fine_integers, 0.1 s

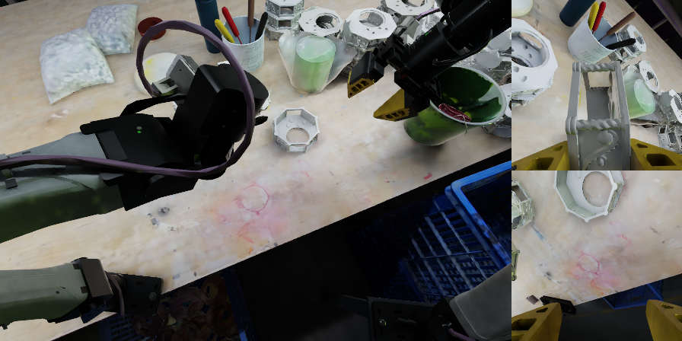R 351 -153 218, -5 47 -88, -29 -85 -44, 59. L 338 84 224, 89 1 -45, 36 -64 68, 36. Camera 56 2 554, 40 7 -91, 9 -99 -3
35098,-15337,21806,-26285,3678,1628,5860,33841,8422,22429,21353,10097,13184,3637

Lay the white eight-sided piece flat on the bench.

35890,-11881,20965,-25063,3990,2805,5790,34565,4991,21807,19573,9043,14364,0
